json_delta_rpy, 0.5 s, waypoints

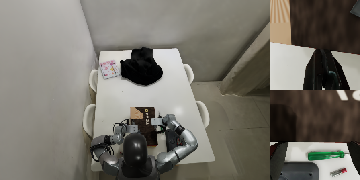R 266 -160 103, 1 37 -93, 100 -3 0, 81. L 282 41 103, 45 -36 -82, -87 3 -49, 0. Camera -94 23 1164, 54 -3 -84, -4 -100 1

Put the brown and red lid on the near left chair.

{"right": {"position": {"x": -2.8, "y": 13.7, "z": -2.0}, "rotation": {"roll": 0.7, "pitch": -0.1, "yaw": 2.5}, "grip": 1.00}, "left": {"position": {"x": -3.0, "y": -12.2, "z": 1.1}, "rotation": {"roll": -0.2, "pitch": -0.6, "yaw": -1.9}}}
